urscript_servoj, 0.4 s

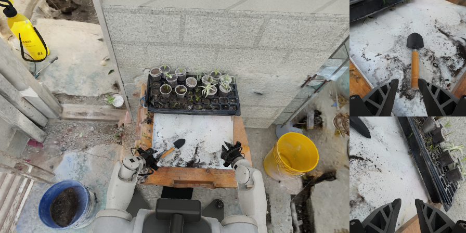R joints -105 -62 97 -115 -35 8 43, 450 -248 129, 78 29 -56, 63 -36 69, 23. L joints 101 -74 -86 -113 18 42 -49, 399 113 68, 52 -50 -70, -70 -72 -1, 30. Camera -12 15 1296, 47 1 -88, 5 -100 2
servoj([-1.8405, -1.0898, 1.6939, -2.0032, -0.6163, 0.1431, 0.7479]) # right
rq_move(185) # right
servoj([1.7613, -1.2910, -1.5086, -1.9641, 0.3184, 0.7379, -0.8588]) # left
rq_move(163) # left

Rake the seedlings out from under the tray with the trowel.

servoj([-1.6468, -1.0154, 1.3851, -1.7405, -0.9516, -0.0835, 0.5580]) # right
rq_move(241) # right
servoj([1.7023, -1.2963, -1.4477, -1.9009, 0.3419, 0.7293, -0.8734]) # left
rq_move(180) # left
